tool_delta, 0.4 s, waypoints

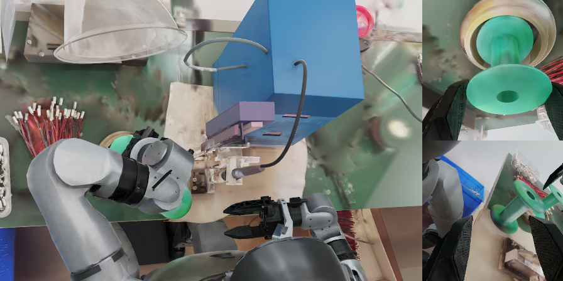R 278 772 -34, -96 24 -11, -24 -58 78, 49. L 86 776 89, -26 95 18, -51 3 -86, 63. Camera 852, 29 94 15, 95 -30 0

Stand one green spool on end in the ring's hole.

R500500500500500500501 L503503506499499500459
